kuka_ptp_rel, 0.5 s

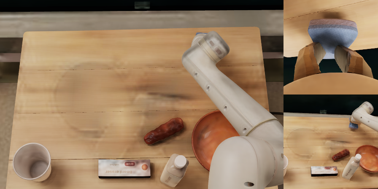R joints -5 72 43 43 -68 50 -127, 867 -224 46, 56 -15 -82, 24 97 -1, 65. Camera 145 -1 1326, 39 -1 -92, -2 -100 0

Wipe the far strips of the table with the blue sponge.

PTP_REL {A1 5.32, A2 -3.47, A3 3.75, A4 9.14, A5 -6.37, A6 0.64, A7 7.30}
GRIP(58.3)
